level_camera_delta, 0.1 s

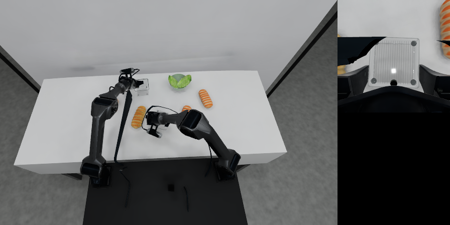R -49 1010 504, 12 90 41, 96 0 -27, 85. L -226 1003 768, 2 83 56, -99 11 -13, 2. Camera 1071, 0 87 48, 100 -1 0

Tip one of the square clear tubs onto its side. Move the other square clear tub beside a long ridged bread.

R505502502500502500489 L496501499500499500498
